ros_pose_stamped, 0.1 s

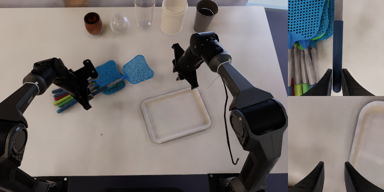R 389 -139 106, 8 18 -98, -92 -37 -14, 25. L 325 187 71, 4 -27 -96, -87 -48 10, 13. Camera 2 -7 858, 38 -1 -93, -1 -100 0
right_pose: {position: {x: 0.3893, y: -0.1390, z: 0.1065}, orientation: {x: -0.827, y: 0.554, z: 0.018, w: 0.095}}
right_gripper: {position: 0.0252}
left_pose: {position: {x: 0.3247, y: 0.1869, z: 0.0711}, orientation: {x: 0.855, y: -0.500, z: 0.086, w: 0.108}}
left_gripper: {position: 0.0134}

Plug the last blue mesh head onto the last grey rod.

right_pose: {position: {x: 0.3895, y: -0.1389, z: 0.1067}, orientation: {x: -0.827, y: 0.554, z: 0.018, w: 0.096}}
right_gripper: {position: 0.0262}
left_pose: {position: {x: 0.3206, y: 0.2620, z: 0.0690}, orientation: {x: 0.860, y: -0.483, z: 0.099, w: 0.130}}
left_gripper: {position: 0.0000}
